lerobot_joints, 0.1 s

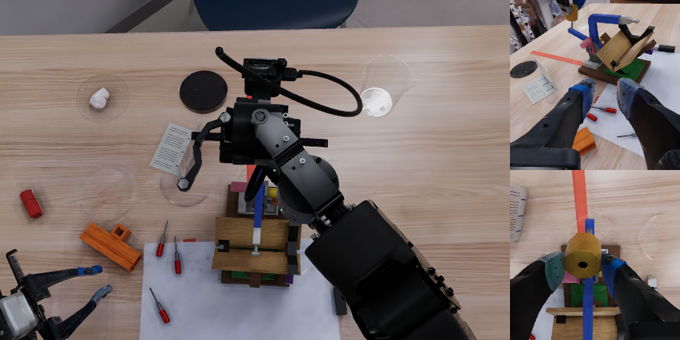R joints 49 -6 -45 50 26 -41 -72, 402 -14 142, 32 -2 -95, -9 -100 0, 29. L joints -6 -59 58 57 -12 -22 -73, 221 190 152, 48 -87 -11, -88 -46 -14, 19. Camera 125 2 814, 33 -1 -94, -3 -100 0
{"right_j1.pos": 49.1, "right_j2.pos": -5.7, "right_j3.pos": -44.6, "right_j4.pos": 49.5, "right_j5.pos": 26.4, "right_j6.pos": -40.5, "right_j7.pos": -72.1, "right_grip.pos": 31, "left_j1.pos": -6.2, "left_j2.pos": -59.4, "left_j3.pos": 58.0, "left_j4.pos": 57.3, "left_j5.pos": -12.5, "left_j6.pos": -22.5, "left_j7.pos": -73.0, "left_grip.pos": 20}

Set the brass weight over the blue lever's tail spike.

{"right_j1.pos": 49.3, "right_j2.pos": -5.4, "right_j3.pos": -44.1, "right_j4.pos": 49.4, "right_j5.pos": 26.7, "right_j6.pos": -40.4, "right_j7.pos": -72.4, "right_grip.pos": 18, "left_j1.pos": -6.2, "left_j2.pos": -59.4, "left_j3.pos": 58.0, "left_j4.pos": 57.3, "left_j5.pos": -12.5, "left_j6.pos": -22.5, "left_j7.pos": -73.0, "left_grip.pos": 20}
